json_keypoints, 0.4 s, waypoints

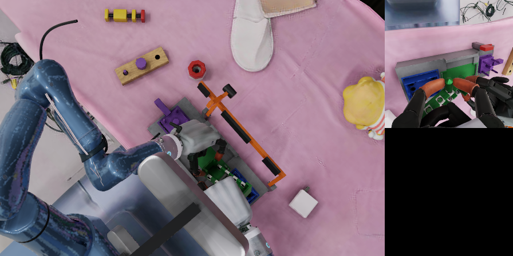R 277 -5 127, 16 36 -92, 8 92 38, 13, tips 28 107 108, 23 118 136, 4 69 73, -14 77 68, -33 79 67. L 321 41 112, -22 -61 -76, 95 5 -32, 40, tips -17 91 122, -3 126 150, 7 71 81, 25 77 72, 45 80 77. Camera 223 -9 1374, 10 11 -99, 74 -67 0
{"right": {"points": [258.1, -48.8, 236.9, 276.1, -20.1, 120.6, 278.6, 9.9, 133.0], "thumb": [28.3, 107.2, 108.0], "index": [22.7, 118.3, 136.4], "middle": [3.6, 69.1, 73.4], "ring": [-13.6, 77.3, 67.5], "little": [-32.5, 79.4, 67.3]}, "left": {"points": [347.3, 114.2, 202.9, 349.5, 42.4, 102.3, 292.7, 39.1, 121.2], "thumb": [-17.1, 91.0, 121.9], "index": [-2.8, 126.4, 150.4], "middle": [7.0, 71.3, 80.6], "ring": [24.7, 76.8, 71.6], "little": [45.0, 79.6, 77.1]}}

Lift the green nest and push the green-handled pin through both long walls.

{"right": {"points": [266.8, -47.8, 232.8, 286.0, -14.1, 118.8, 287.5, 4.4, 126.3], "thumb": [28.3, 107.1, 108.2], "index": [22.7, 118.1, 136.4]}, "left": {"points": [346.8, 113.6, 202.7, 329.7, 40.4, 108.6, 310.8, 39.4, 115.0], "thumb": [-17.1, 90.7, 122.3], "index": [-2.8, 126.1, 150.3], "little": [45.1, 79.6, 77.2]}}
